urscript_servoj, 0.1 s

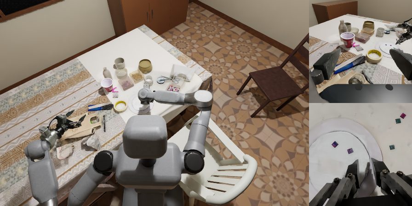R joints -143 -72 111 94 158 -8 78, 535 40 43, 42 0 -91, 0 -100 0, 26. L joints 135 -52 -122 -120 -74 26 50, 301 452 265, 89 -38 -27, -38 -92 4, 88. Camera -186 -44 1168, 53 3 -85, 3 -100 -1
servoj([-2.5031, -1.2630, 1.9298, 1.6451, 2.7606, -0.1403, 1.3547]) # right
rq_move(181) # right
servoj([2.3574, -0.9007, -2.1356, -2.0937, -1.2985, 0.4464, 0.8807]) # left
rq_move(0) # left

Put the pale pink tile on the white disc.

servoj([-2.4932, -1.1787, 1.9284, 1.6358, 2.7715, -0.1378, 1.3685]) # right
rq_move(178) # right
